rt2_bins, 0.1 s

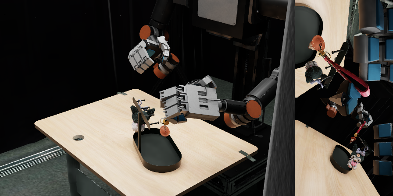R 351 -104 241, 24 85 -47, -96 28 0, 46, tips -101 -61 139, -107 -122 140, -80 -138 137, -52 -151 132. L 656 295 278, 4 -75 -66, 100 8 -3, 0, tips -99 74 130, -85 92 119, -48 86 86, -23 101 75. Camera 1582 1262 917, -59 -69 -42, -76 65 0

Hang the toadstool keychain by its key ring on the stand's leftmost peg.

0 128 128 128 128 128 128 166 128 128 128 128 128 128 128 128 128 128 128 128 128 129 128 125 129 130 255 128 128 128 128 128 128 128 128 128 128 128 128
